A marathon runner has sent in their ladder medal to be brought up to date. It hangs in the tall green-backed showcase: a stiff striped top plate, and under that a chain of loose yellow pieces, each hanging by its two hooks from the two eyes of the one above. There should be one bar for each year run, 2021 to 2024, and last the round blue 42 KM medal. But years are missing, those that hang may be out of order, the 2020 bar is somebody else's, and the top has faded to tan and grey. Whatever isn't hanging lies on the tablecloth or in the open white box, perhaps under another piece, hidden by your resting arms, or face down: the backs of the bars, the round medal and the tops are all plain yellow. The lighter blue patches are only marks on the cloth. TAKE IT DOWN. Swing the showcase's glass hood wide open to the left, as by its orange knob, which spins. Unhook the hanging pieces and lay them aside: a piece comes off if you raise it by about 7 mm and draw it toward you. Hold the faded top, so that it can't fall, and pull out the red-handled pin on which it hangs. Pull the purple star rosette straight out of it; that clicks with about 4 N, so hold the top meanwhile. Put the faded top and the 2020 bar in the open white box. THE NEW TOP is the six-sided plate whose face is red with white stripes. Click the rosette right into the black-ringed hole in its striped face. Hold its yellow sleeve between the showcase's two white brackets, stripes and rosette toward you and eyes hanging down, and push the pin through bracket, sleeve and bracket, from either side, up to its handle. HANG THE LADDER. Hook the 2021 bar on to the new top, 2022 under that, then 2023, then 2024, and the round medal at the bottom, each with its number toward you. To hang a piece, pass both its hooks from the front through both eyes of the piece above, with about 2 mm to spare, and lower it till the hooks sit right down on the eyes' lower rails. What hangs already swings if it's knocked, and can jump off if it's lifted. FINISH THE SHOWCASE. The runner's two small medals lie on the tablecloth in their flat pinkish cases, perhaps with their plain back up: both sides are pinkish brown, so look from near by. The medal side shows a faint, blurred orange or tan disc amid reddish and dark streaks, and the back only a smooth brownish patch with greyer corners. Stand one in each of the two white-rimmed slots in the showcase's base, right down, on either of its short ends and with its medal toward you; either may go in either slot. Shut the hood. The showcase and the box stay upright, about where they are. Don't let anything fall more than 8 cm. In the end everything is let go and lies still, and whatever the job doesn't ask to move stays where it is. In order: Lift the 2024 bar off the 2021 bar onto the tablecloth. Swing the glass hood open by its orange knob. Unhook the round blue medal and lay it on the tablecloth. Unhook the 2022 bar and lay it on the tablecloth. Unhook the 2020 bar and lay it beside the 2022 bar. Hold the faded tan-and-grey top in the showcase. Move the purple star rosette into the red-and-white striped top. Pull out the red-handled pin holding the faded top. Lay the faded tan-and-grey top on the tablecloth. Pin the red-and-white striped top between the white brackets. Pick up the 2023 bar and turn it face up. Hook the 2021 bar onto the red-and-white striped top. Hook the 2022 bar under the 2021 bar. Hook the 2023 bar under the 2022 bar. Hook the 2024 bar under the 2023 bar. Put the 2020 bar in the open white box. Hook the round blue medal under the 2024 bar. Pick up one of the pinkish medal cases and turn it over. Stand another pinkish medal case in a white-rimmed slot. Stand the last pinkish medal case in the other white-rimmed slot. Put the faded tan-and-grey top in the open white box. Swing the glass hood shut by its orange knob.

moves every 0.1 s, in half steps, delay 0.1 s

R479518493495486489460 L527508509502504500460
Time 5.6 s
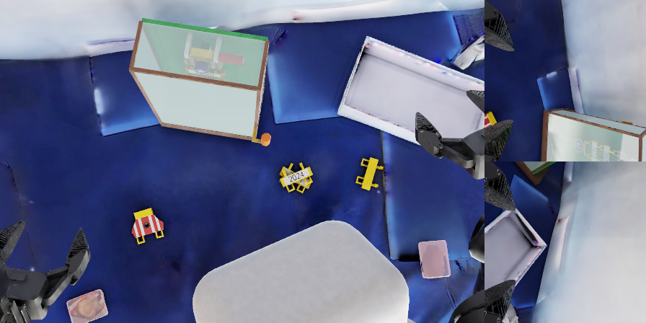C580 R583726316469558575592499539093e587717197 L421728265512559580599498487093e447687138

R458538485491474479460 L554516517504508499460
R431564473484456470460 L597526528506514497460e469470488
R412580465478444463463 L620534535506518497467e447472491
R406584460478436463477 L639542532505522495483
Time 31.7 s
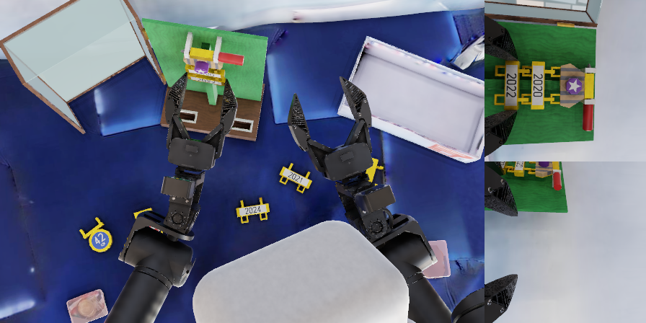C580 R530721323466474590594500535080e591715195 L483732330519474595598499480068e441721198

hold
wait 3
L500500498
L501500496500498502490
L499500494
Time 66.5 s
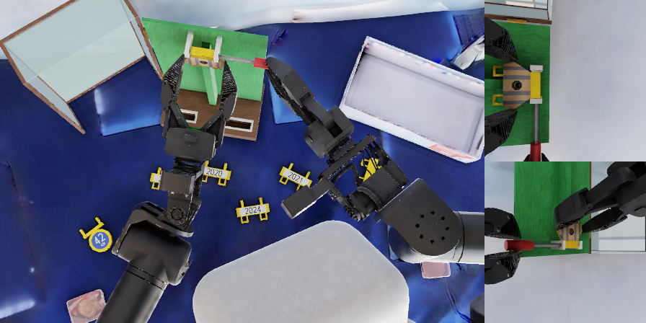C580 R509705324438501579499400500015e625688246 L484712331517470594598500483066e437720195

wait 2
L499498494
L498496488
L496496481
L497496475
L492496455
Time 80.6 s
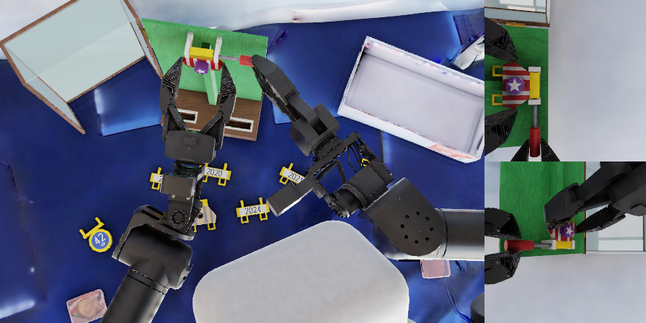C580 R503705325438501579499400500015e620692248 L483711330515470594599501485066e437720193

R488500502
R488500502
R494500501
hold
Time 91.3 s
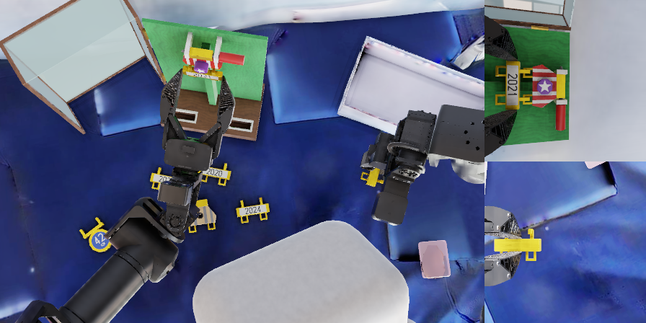C580 R566772292499600500405499531018e632670251 L482721328518467593598500481068e425715208

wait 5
L502498502
L503498506
L503500508
L501502508
L499506504
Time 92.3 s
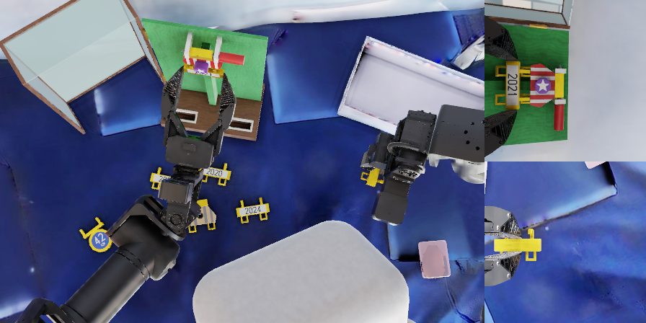C580 R566772292499600500405499531018e632670251 L483721329518466592598500481068e425716209

L500508500
L500508498
L502508498
L502506500
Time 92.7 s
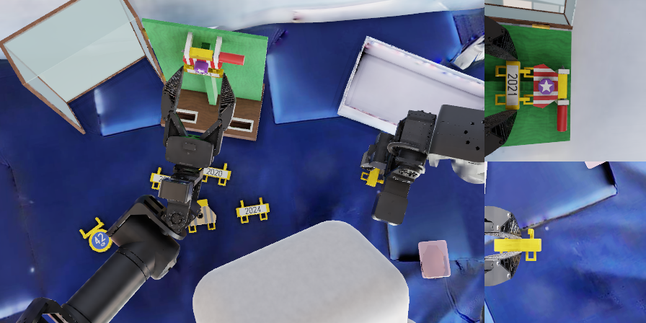C580 R566772292499600500405499531018e632670251 L483722330517466593598500481068e426716209

hold
hold
hold
hold
L500500500500502502516
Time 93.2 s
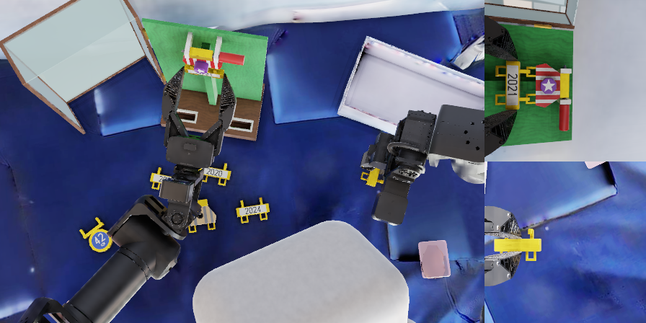C580 R566772292499600500405499531018e632670251 L483723330518467593598500481068e426716209

L500500500500502502516
L498500500500500500513
L498502500500500500506
hold
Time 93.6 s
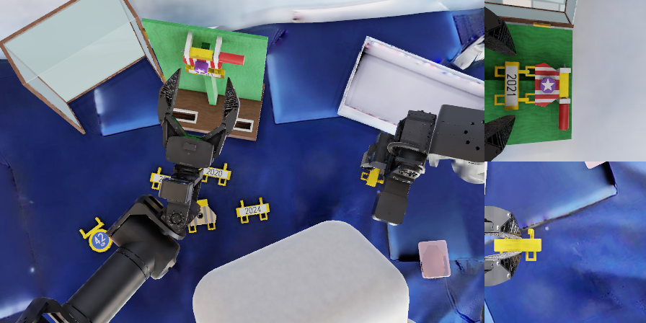C580 R566772292499600500405499531018e632670251 L483722330518466592598500481082e426716209

hold
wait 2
L495510475
L490518450
L481550441477500505500
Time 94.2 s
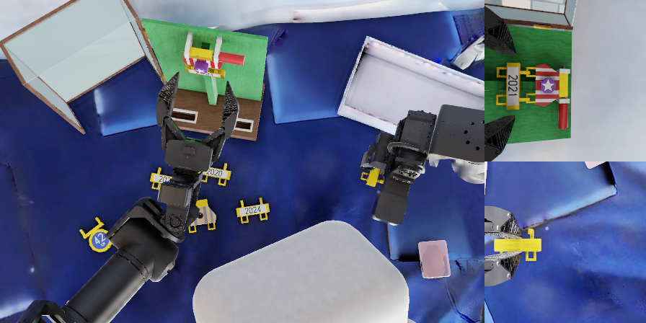C580 R566772292499600500405499531018e632670251 L482723327518466592598500481082e424715207

L475574444455500508500
L473578456440500513500
L475578471430502515500e420442462
L475566471430504513500e432442483
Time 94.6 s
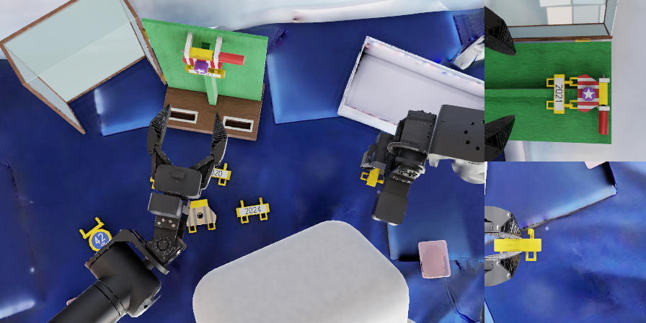C580 R566772292499600500405499531018e632670251 L477741318518504598598501481082e411707198

L470560468432502514500
L467558461432502515500
L465550459432502515500
L461544455433502518500
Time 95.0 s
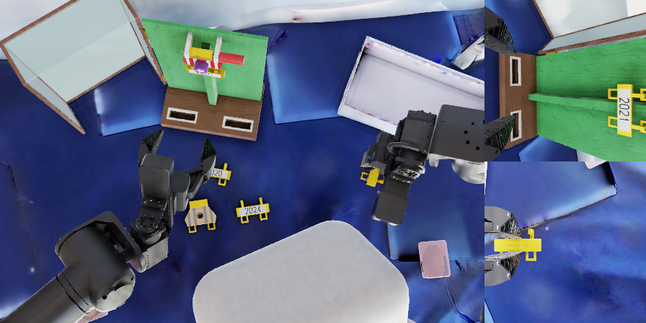C580 R566772292499600500405499531018e632670251 L471759308517558580598499480082e401698200

L459538455435502518500e516512567
L458534450433500516500e533522575
L458532450434498514500
L464522467450498512500
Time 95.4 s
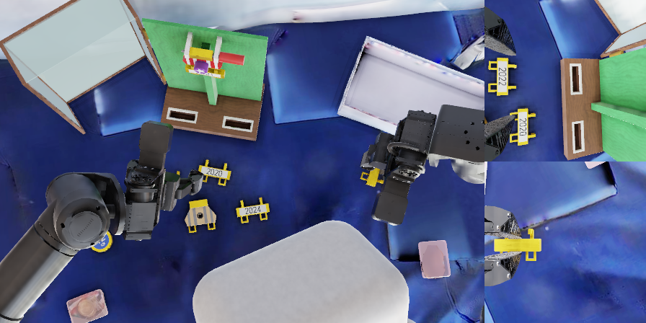C580 R566772292499600500405499531018e632670251 L463770293508592538598500479082e403699213

L475518475465500510500
L488510484481500506500
L496504498
hold
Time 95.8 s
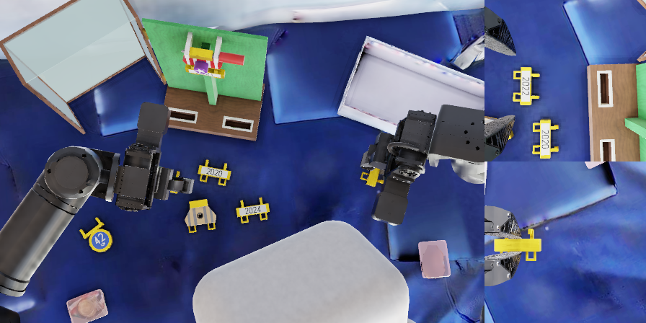C580 R566772292499600500405499531018e632670251 L458772288503598517598501480082e406699223

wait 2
L503526504500500498500
L507552509501500496500
L506558503
L504550501
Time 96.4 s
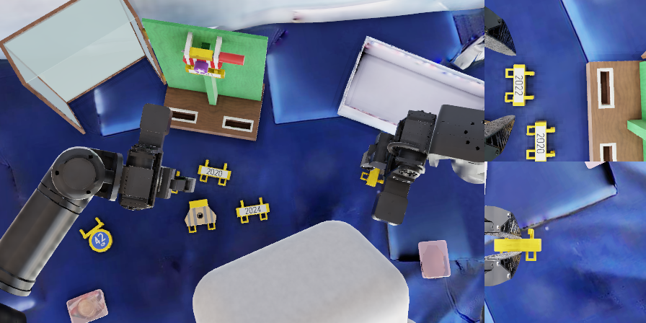C580 R566772292499600500405499531018e632670251 L459779290504598518598500480082e408701223

L502536496
L503526494
L502514498
L500506498
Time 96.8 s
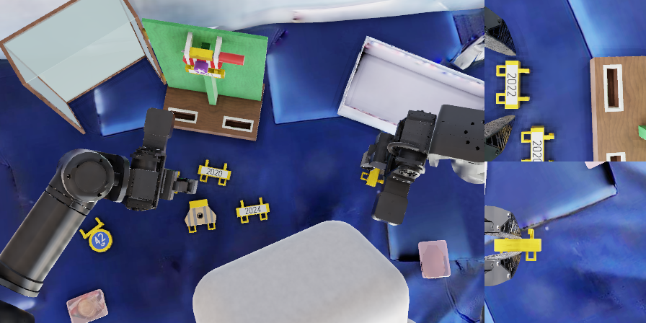C580 R566772292499600500405499531018e632670251 L459786290504598517598499480082e410703223

hold
hold
hold
L500500500500500498474
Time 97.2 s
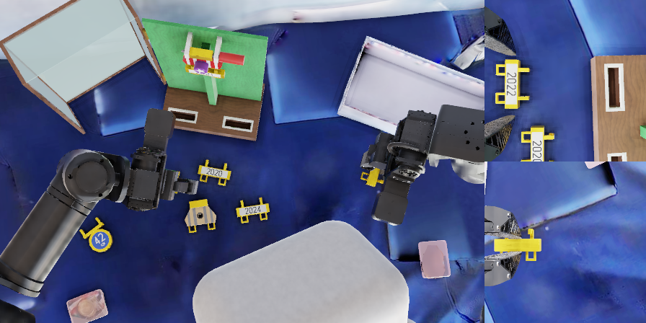C580 R566772292499600500405499531018e632670251 L459786290504598517598499480082e410703223

L500500500500500498474
L496500499502500500479
L500500498500500500490
L500500498500500500490
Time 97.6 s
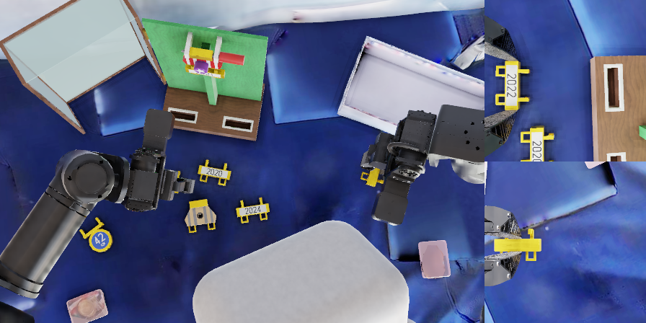C580 R566772292499600500405499531018e632670251 L459786290505598518598499480068e409703223

L500500500500500500490
L500470500
L500438500
L512420534529500494490
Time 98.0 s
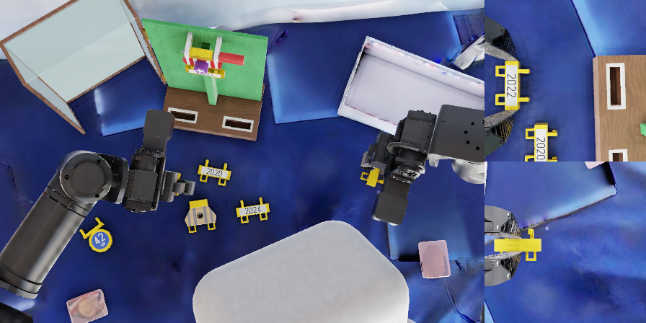C580 R566772292499600500405499531018e632670251 L460782288505599516598498480068e409702221

L526416562554500489490
L539426557564502486490
L545436560573502483490
L547436546571502483490
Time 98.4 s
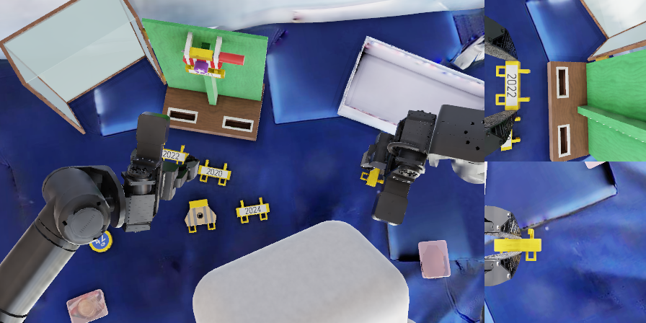C580 R566772292499600500405499531018e632670251 L465766303512583555598499480068e404701210

L548436536569502483490e510510405
L547432528569502483490e529520415
L546434520567500482490
L538434515569498483490
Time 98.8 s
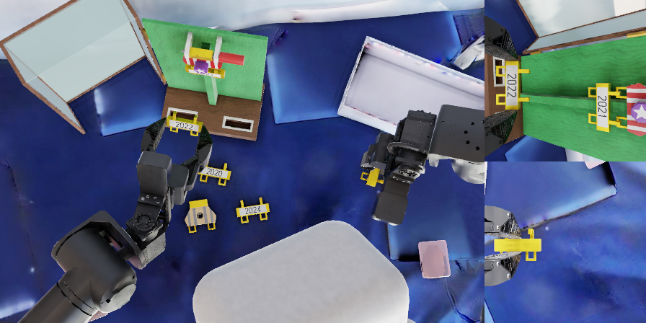C580 R566772292499600500405499531018e632670251 L473749314520539590598500478068e407703193

L535434510569498483490
L532446520558500485490
L528452536548498488490
L518472553527498493490e570540539
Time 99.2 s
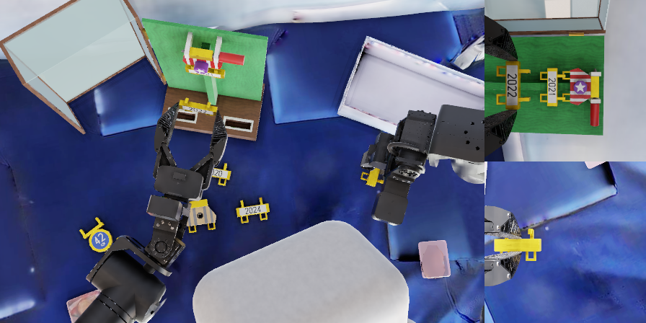C580 R566772292499600500405499531018e632670251 L480734318522491597598500478068e420712189

L515494558506500497490e548526538
L501496538
L498492516
hold
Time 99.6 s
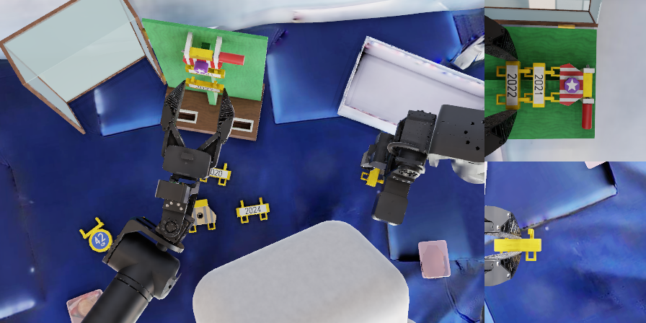C580 R566772292499600500405499531018e632670251 L483732326521483596598500478068e428717195

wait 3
L499498504
L501498508502498502490
L503498510
L501500508
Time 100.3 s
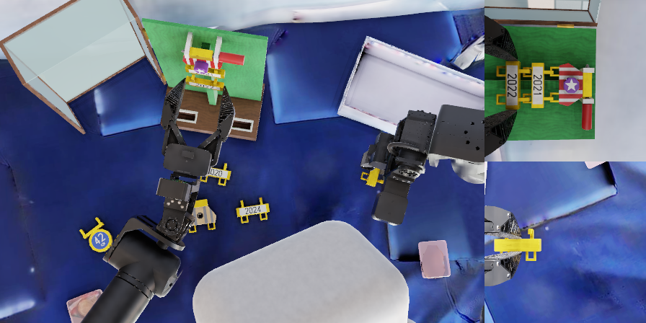C580 R566772292499600500405499531018e632670251 L483732327521483596598500479068e429717196

L499500504
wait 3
L502502500
L502504500
hold
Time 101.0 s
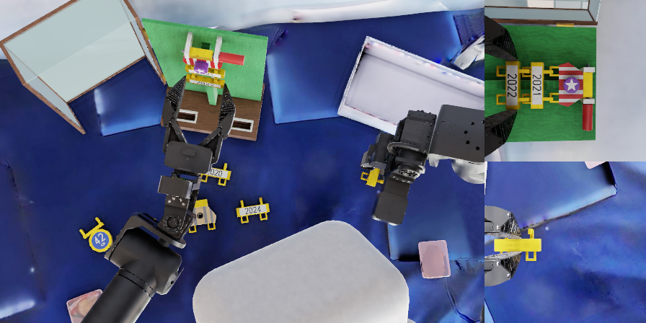C580 R566772292499600500405499531018e632670251 L483732328520483596598501479068e429718197

hold
hold
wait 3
L499500504
L501500506
